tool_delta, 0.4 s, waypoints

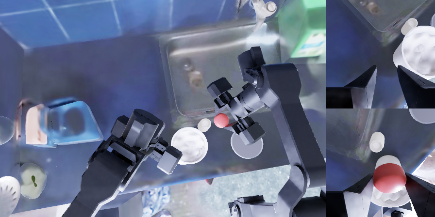R 173 631 161, -27 96 -11, 52 5 -85, 36. L -21 621 106, 32 86 40, 84 -6 -55, 28. Camera 812, 0 96 29, 100 0 0

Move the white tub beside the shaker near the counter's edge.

R423509522491498468464 L485457457514506489501
